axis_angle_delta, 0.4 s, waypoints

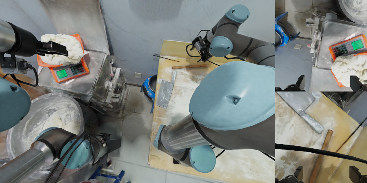R 578 -360 180, 19 5 -98, 88 43 19, 88. L 371 334 428, 48 1 -88, 0 100 2, 88. Camera 72 -2 767, 38 2 -92, 2 -100 -2

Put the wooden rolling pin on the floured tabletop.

right position: 2.6 2.0 -6.6; rotation: 0.09 0.30 -0.95 11.7
